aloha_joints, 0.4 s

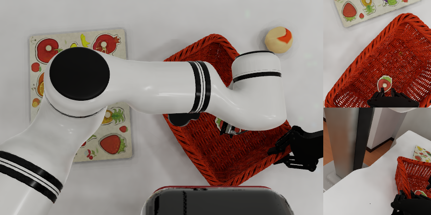R joints 15 76 -125 -72 -65 -73 40, 174 -174 80, -19 72 -67, 81 51 31, 14. L joints -94 -118 -34 -58 -77 71 20, 248 -88 71, -2 -11 -99, 95 -30 1, 20. Camera 139 39 851, 17 2 -99, 1 -100 -2
[-1.649, -2.062, -0.601, -1.018, -1.345, 1.244, 0.341, 0.33, 0.265, 1.321, -2.188, -1.262, -1.129, -1.277, 0.703, 0.22]

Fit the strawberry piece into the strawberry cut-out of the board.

[-1.626, -2.062, -0.542, -1.035, -1.350, 1.180, 0.324, 0.31, 0.265, 1.321, -2.188, -1.262, -1.129, -1.277, 0.703, 0.16]
